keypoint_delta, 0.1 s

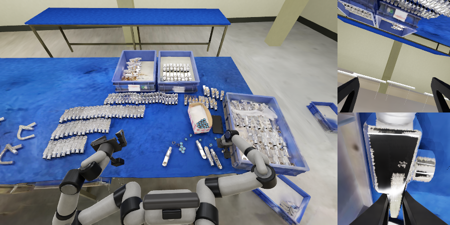R 437 992 498, 33 92 21, -94 33 3, 15. L -249 585 341, -4 38 93, -93 32 -17, 89. Camera 1013, 1 77 63, 100 -2 0

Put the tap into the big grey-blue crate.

R500498500487504500516495499
